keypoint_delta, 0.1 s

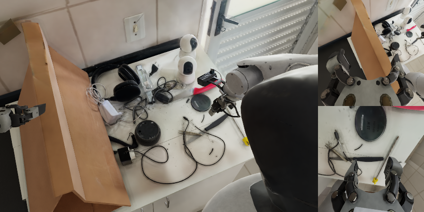R 228 895 581, -15 97 17, 81 2 59, 76. L -332 541 361, 3 61 79, 100 1 -4, 121. Camera 956, 0 83 55, 100 0 0

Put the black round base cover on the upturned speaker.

R482502522490499497495496519
